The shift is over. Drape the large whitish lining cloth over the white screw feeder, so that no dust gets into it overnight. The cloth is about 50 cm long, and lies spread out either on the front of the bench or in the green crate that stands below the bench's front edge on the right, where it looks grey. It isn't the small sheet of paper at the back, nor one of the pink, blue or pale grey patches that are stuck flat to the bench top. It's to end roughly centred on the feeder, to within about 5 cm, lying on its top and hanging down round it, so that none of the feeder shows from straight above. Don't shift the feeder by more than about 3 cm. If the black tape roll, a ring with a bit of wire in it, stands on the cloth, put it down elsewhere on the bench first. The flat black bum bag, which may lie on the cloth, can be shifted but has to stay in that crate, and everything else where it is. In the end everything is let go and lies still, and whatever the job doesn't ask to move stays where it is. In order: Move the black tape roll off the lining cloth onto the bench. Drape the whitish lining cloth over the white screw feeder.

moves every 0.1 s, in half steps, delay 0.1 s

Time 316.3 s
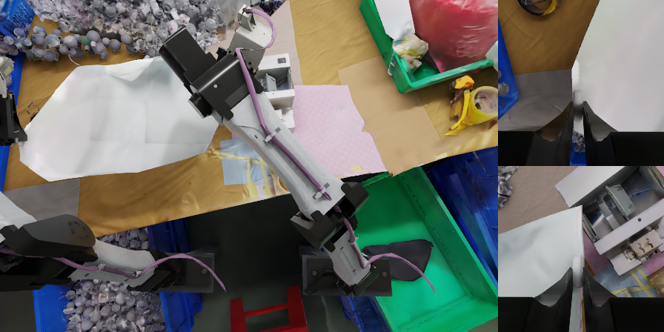C578 R490642329522572566587517453009 L377636299484592536598518497009

R572424519512498501492 L585464511511498491492
R572426519512498501492 L586466509511498489492
R576428522510498499492 L592468509511498489492
R592430525510498497492 L605468513511500487492
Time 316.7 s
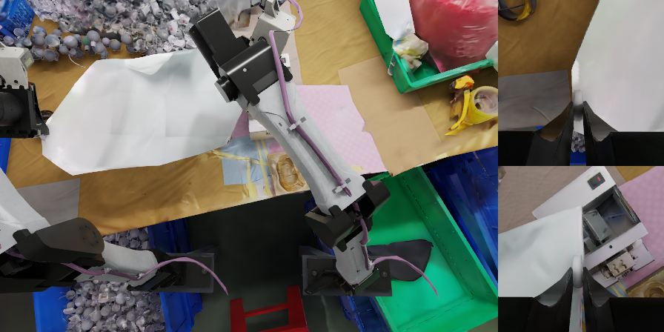C578 R501641333524573564587512453009 L389635302488593536599513499009

R576428520512498499492 L590466509511500489492
R577426518514498501492 L588466505511498489492
R578424520514496501492 L592470505511498489492
R592428523512498499492 L604470509511498489492
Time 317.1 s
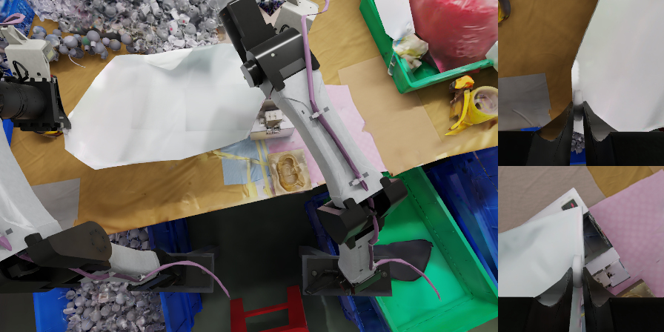C578 R512641337527574562588507453009 L401635305493593536600508500009

R575430518514498501492 L586468505511500491492
R572430519518498504492 L582468504511498493492
R574428520519496506492 L588468505511498495492
R590426523518496506492 L600470506511498495492
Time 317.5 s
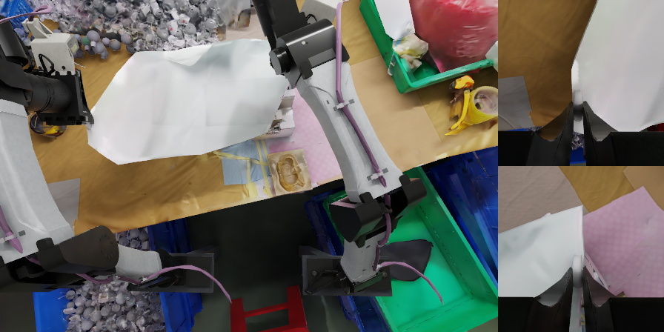C578 R524642341527575561589505454009 L413635308495593536600505501009

R575426516518498504492 L582468502511498495492
R571426517518496506492 L578470500511498495492
R570428519519496506492 L584470501511498495492
R582428522519496506492 L592470503511498495492
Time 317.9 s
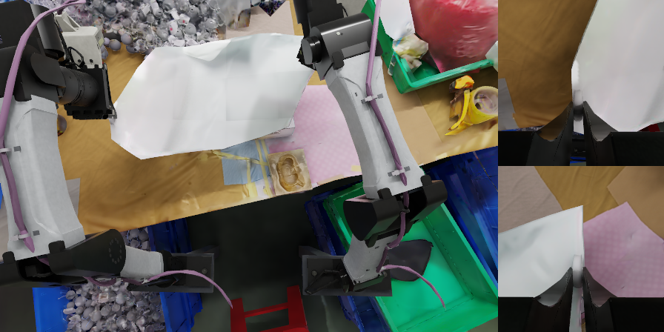C578 R536642344526575560589505455009 L425635310496593536600504502009

R571428517520498504492 L578470500511498493492
R559426516520498504492 L566470499511498493492
R547424515522498504492 L560470500511498493492
R547424517522498504492 L556470502511498495492
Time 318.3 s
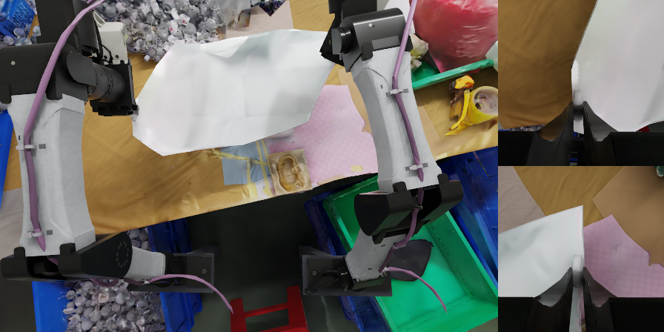C578 R546642347525576559589505456009 L436635312496593536600503503009

R543424516522498504492 L552470501511500495492
R535424516524498504492 L544470502511500495492
R528422517524498504492 L538470504509500495492
R524424517524500502492 L534470503509500495492
